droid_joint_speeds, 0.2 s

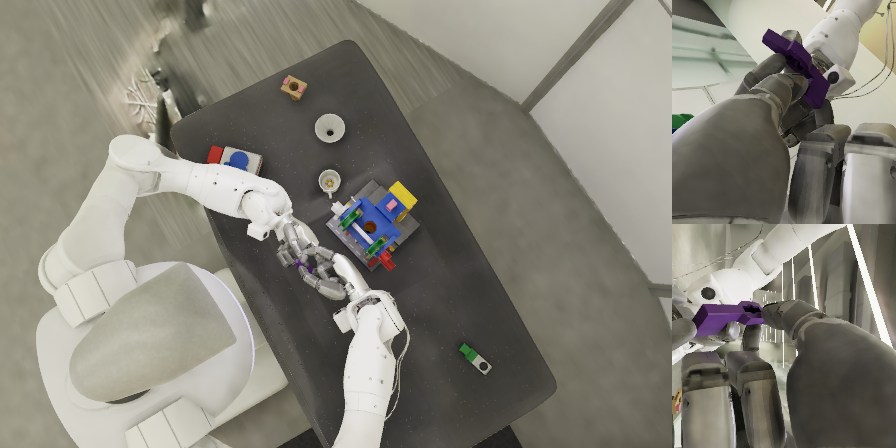R joints 91 -40 -18 88 -30 34 18, 351 23 254, -79 61 -9, -57 -66 49, 7, tips -44 -90 190, -41 -102 190, -23 -77 97, -4 -81 91, 15 -88 82. L joints 41 -46 22 92 11 33 -18, 364 9 214, -24 -75 62, 22 -66 -72, 18, tips -42 84 195, -41 110 194, -21 75 100, -1 76 94, 18 83 84. Camera 385 -87 1322, 8 14 -99, 87 -50 0

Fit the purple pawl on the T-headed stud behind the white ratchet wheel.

[0.00, 0.00, 0.00, 0.00, 0.00, 0.00, 0.00, 1.00, 0.000, 0.000, 0.000, 0.000, 0.000, 0.000, 0.000, 0.000, 0.000, 0.000, 0.000, 0.000, 0.000, 0.000, 0.000, 0.00, -0.01, 0.00, 0.02, 0.00, -0.02, -0.01, 1.00, 0.000, 0.000, 0.000, 0.000, 0.000, 0.000, 0.000, 0.000, 0.000, 0.000, 0.000, 0.000, 0.000, 0.000, 0.000]
